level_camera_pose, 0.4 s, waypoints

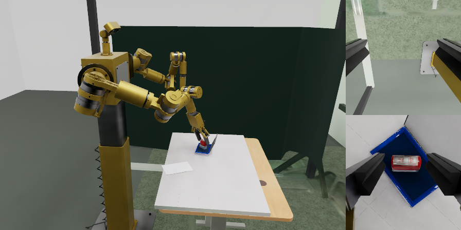R 189 714 1483, 34 91 25, 60 0 -80, 59. L 76 637 1974, 0 100 -3, -10 -3 -99, 91. Camera 774, 0 34 94, 100 0 0
R547679621534591525560500420059 L519659743500600497490497401091

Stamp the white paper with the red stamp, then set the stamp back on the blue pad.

R545674620533591525560500420063 L519659744
